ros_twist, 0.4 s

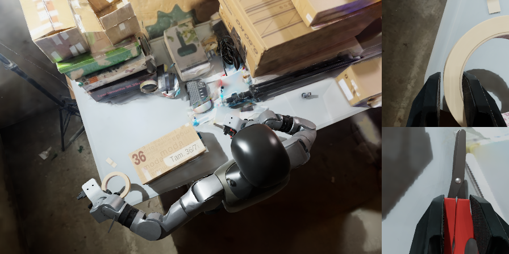R 193 -61 48, 38 37 -85, 70 -72 0, 21. L 142 474 92, 39 11 -91, 28 -96 0, 17. Camera 4 187 1072, 25 -10 -96, -39 -92 0

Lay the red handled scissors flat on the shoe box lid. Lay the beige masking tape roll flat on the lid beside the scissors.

right_twist: {linear: {x: 0.026, y: 0.046, z: 0.054}, angular: {x: 0.09, y: -0.04, z: 0.24}}
right_gripper: {position: 0.000}
left_twist: {linear: {x: 0.013, y: -0.039, z: 0.040}, angular: {x: 0.00, y: 0.00, z: -0.18}}
left_gripper: {position: 0.000}
